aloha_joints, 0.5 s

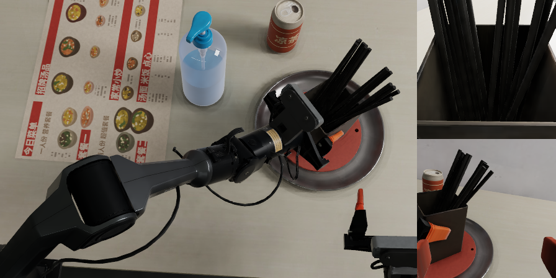R joints -6 2 0 -8 16 -1, 182 -303 195, 99 2 -15, 5 -98 18, 100. L joints -58 131 -85 -16 -18 11, 351 -205 92, 57 -71 -41, -78 -62 -1, 85. Camera -11 -29 941, 33 3 -94, 9 -100 0
[-1.013, 2.292, -1.492, -0.275, -0.305, 0.199, 0.85, -0.104, 0.031, 0.001, -0.146, 0.271, -0.010, 1.00]

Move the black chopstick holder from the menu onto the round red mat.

[-1.013, 2.297, -1.489, -0.270, -0.309, 0.195, 1.00, -0.104, 0.031, 0.001, -0.146, 0.271, -0.010, 1.00]
